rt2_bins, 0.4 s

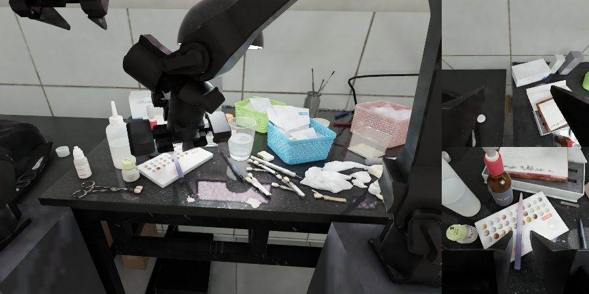R 197 60 54, 51 29 -81, 46 -89 -3, 23. L 351 294 283, 78 -2 -62, -1 -100 2, 86. Camera -213 -55 291, 87 5 -48, 6 -100 1

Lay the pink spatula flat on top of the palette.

0 98 74 152 130 117 178 76 128 128 128 128 128 128 0
